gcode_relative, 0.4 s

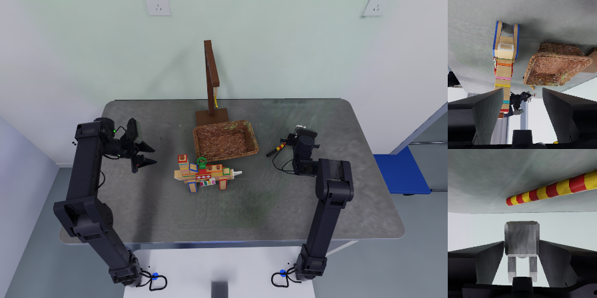R 572 -389 75, 92 -25 -31, 26 97 -1, 41. L 365 234 231, 17 -70 -69, 97 26 -2, 46. Camera -92 -8 955, 56 -2 -83, -3 -100 1

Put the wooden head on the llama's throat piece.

T1 G91 G1 X12.6 Y43.2 Z10.2 A-0.2 B0.6 C7.9 S0.1
T2 G91 G1 X0.2 Y1.8 Z0.0 A0.1 B-0.2 C0.4 S46.4
